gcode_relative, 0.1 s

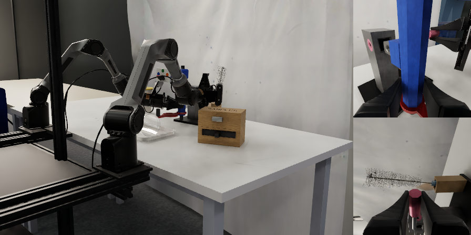R 579 -82 144, 95 31 -5, -5 1 -100, 17. L 514 44 87, 80 -58 -16, -59 -81 0, 32. Camera -523 -1103 349, 65 73 -20, 75 -66 0

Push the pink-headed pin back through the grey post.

T1 G91 G1 X1.7 Y1.0 Z-1.9 A0.0 B0.0 C0.0 S0.0
T2 G91 G1 X0.0 Y0.0 Z0.0 A0.0 B0.0 C0.0 S0.0
